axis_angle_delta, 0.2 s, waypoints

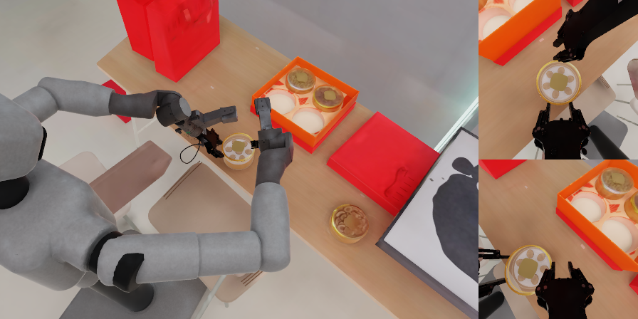R 582 -259 72, 46 31 -83, 56 -83 1, 32. L 497 -139 67, 27 -39 -88, -82 -57 0, 47. Camera -52 -515 1096, 45 25 -86, 47 -88 0

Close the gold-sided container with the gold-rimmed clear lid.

right position: -0.3 0.0 -0.4; rotation: 0.03 0.58 0.81 0.6; gripper: 3.3
left position: 0.0 -0.2 -0.1; rotation: -0.80 -0.58 0.15 0.6; gripper: 4.6
